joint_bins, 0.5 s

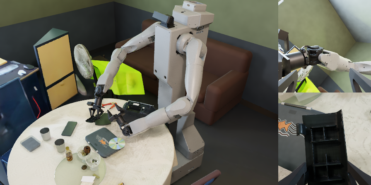R joints -43 -39 68 80 -73 -29 -6, 689 -94 117, 53 47 -71, 48 -86 -20, 57. L joints 42 33 -75 -63 105 4 76, 593 25 244, 10 -87 49, -68 30 67, 76. Camera 1220 1334 1364, -46 -69 -56, -83 55 0

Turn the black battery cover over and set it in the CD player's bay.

157 115 112 151 115 187 158 141 128 128 128 128 128 128 128 218
